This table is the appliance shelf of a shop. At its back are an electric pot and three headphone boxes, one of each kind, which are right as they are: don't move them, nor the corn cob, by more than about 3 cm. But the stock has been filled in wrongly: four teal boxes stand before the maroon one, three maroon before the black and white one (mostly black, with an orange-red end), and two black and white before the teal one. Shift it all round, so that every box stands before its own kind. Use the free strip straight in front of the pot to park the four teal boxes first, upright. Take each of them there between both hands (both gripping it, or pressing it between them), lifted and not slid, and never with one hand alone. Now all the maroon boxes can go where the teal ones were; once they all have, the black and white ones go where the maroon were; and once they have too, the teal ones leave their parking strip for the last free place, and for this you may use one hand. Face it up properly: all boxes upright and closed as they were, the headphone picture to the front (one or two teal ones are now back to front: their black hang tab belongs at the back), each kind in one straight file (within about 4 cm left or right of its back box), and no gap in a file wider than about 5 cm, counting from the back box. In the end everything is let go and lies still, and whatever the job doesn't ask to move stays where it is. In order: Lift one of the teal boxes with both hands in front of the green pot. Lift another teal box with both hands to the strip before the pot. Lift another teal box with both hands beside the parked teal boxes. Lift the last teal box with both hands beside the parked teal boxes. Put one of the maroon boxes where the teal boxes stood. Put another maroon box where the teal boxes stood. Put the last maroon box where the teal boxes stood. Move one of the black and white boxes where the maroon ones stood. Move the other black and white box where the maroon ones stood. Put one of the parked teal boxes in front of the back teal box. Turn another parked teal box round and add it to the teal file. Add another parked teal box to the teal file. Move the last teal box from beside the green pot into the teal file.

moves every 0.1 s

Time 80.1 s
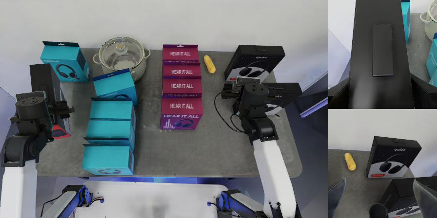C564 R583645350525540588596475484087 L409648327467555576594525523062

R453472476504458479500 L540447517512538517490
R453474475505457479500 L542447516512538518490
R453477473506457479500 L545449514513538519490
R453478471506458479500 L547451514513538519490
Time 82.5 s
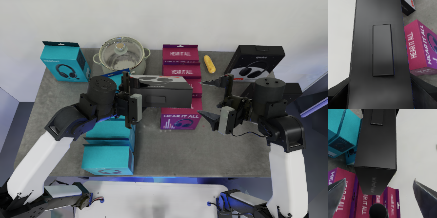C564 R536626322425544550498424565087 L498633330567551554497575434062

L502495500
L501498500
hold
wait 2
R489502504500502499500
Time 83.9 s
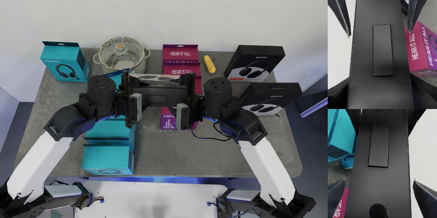C564 R512631327433549555498424565087 L498632329567550554497575434062

R479502504
R487501502
R495501501
R499500501500501500460
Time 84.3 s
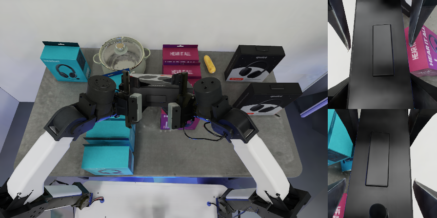C564 R508631327433549556498424565087 L498632330567550554497575434062

R499500501500500500460
R499500500500500500460
R498501500500500500460
R498501501500500500460
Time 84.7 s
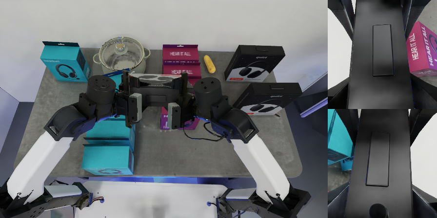C564 R508631327434549556498424564062 L498631330567550555497576435062

R498500501500500500460
hold
hold
hold
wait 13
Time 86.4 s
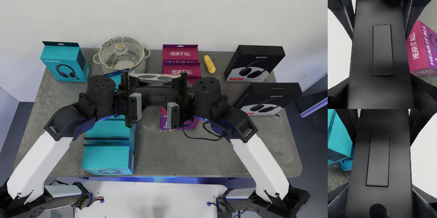C564 R508631327434549557498424564062 L498632330567550555497576435062

L501501499500500500526
L501501498500500500526
L491497491499500501522
R501493500 L475500487497497504505
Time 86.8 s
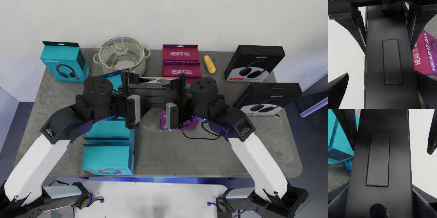C564 R508634327434552555496426567062 L498627326571546554498578437087

R502493501502501502490 L465494479496497505500
R503494501 L460491474495497505500
R516487502498511502490 L459500474493496507500
R529480503494520504490 L458509475492495509500
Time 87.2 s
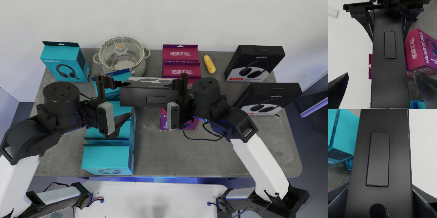C564 R510631327437553557502427569062 L486617316571545554499578438087

R546475503490531506490 L452529479489492513500
R556476503487537508490 L446547481486490516500
R561483501486541510490 L444560483483488518500
R562487500486542512490 L444564482481488518500
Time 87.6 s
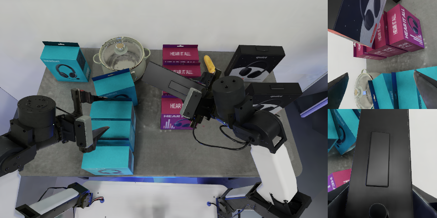C564 R529621326459556572540440569062 L468629309558559555496570429087

R562492498488542513490 L445566482481488519500
R562495497490542514490 L446566481481488519500
R562501495492542515490 L447565480480488519500
R561505494494543516490 L448564479479488518500
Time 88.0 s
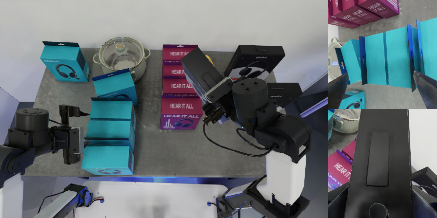C564 R549619325487560579579459545062 L449650305537578550495556417087

R558514491495543517490 L448565477478489518500
R556521490495543517490 L448564475477489518500
R554529489495542517490 L451564471474490517500
R552533489495542516490 L453563469472490516500
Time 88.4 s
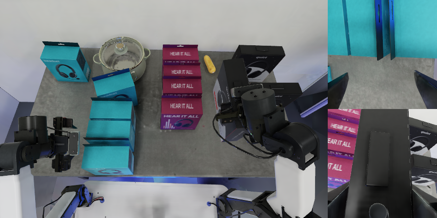C564 R568629320511568572598481502062 L432672300515593534499534406087

R552534489497543514490 L468560468471492513500
R553534491498544511490 L482557469470494511500
R556533496501545509490 L498542475476496507500
R558533500503545507490 L506530479481497505500
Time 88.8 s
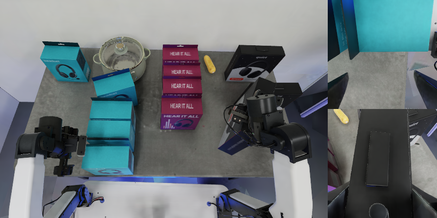C564 R586644317534576556588496452062 L428690294505599509499509400087

R561533508506545505490 L504516483487498503500
R564533513508545503490 L497509485490498503500
R566535517510544501490 L494505486493498503500
R566536518511544500490 L494504486493498504500
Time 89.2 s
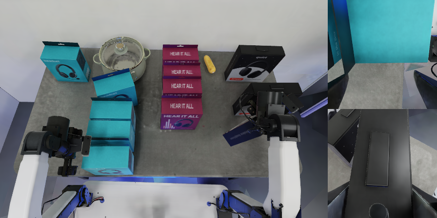C564 R607660322552576538550508414062 L430692294505600506500506400087

R560533515511539498490 L494504485492498503500
R555530512510536498490 L494504485492498503500
R543521506506527497490 L496504488494499502500
R533515501503520496490 L497502493496499502500
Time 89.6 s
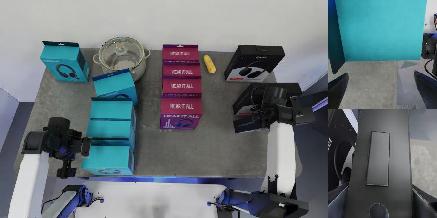C564 R623673328561576523515518403062 L429693291503600501501501400087

R520504496500512495490 L498501496
R513498494499507495490 L500500498
R509495493498504495490
R509495493498504495490
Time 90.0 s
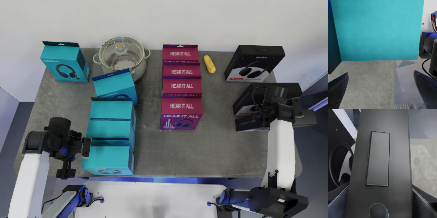C564 R625675328562575521510519402062 L429694290502600500502499400087

R508494493498504495490
R508494493498504495490
R507496493498503495490
R504499495498502497490
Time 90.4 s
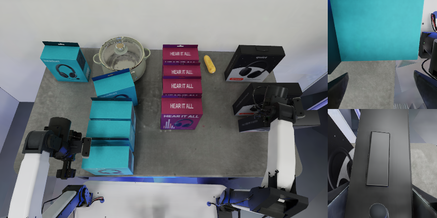C564 R627674327566573519508518402062 L429694290502600499502499400087

R502500497
R501500498
hold
hold
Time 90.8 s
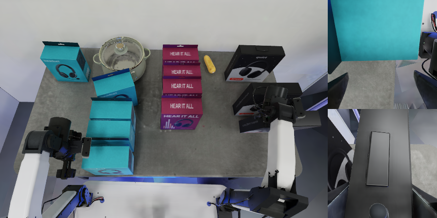C564 R627674327566573518508517402062 L429694290502600499502499400087

hold
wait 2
R500513502505500500490
R501525505510500500490
R500521517509499501490
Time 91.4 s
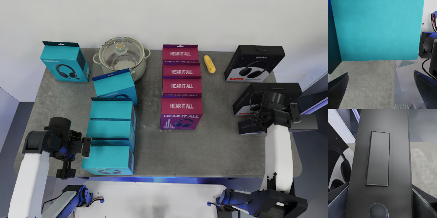C564 R627680326567572520507520402062 L429694290502600499502499400087

R499510528507499502490
R497501535505499502490
R496499536503499502490
R496498541
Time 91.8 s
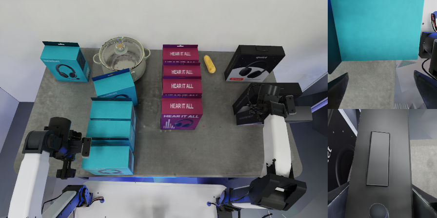C564 R628681338567571522507524403062 L429694290502600499502499400087

R496499544
R495499549
R494498552504499502490
R494498552504499502490
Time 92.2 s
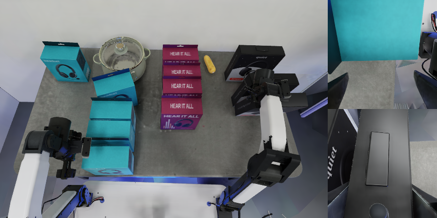C564 R628681354567571521507522403062 L429694290502600499502499400087

R494500551503499502490
R494500543503499502490
R495500536503499502490
R495500521503499502490
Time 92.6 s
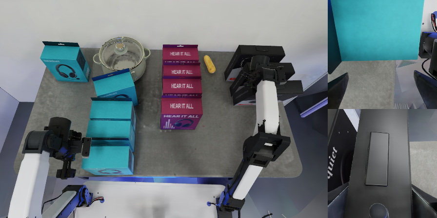C564 R627681368567571522508523403062 L429694290502600499502499400087

R496501511503499502490
R496501506
R496501506
R496501506
R496501506
R496501506
R496501506
R496501505
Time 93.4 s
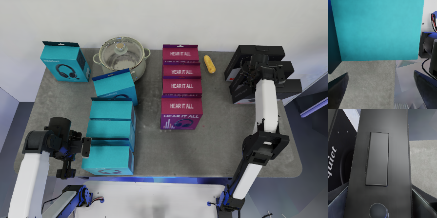C564 R627681370567571523508524403061 L429694290502600499502499400087

R497501503
hold
hold
hold
